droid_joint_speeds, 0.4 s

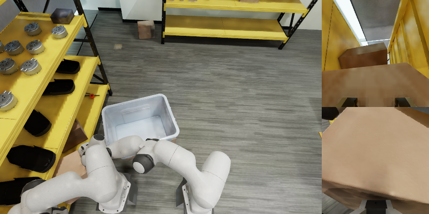R joints 62 93 28 -48 19 151 -52, 147 522 280, -41 46 -79, 67 74 8, 0. L joints 117 92 -1 -78 -79 90 129, -8 742 205, 96 27 -3, 5 -7 100, 39. Camera -164 -13 1559, 55 1 -84, 5 -100 2

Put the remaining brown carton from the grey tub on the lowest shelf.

[0.05, 0.12, -0.01, 0.20, -0.01, -0.07, 0.01, 0.99, -0.05, 0.03, 0.01, 0.08, 0.03, 0.05, -0.07, 0.44]
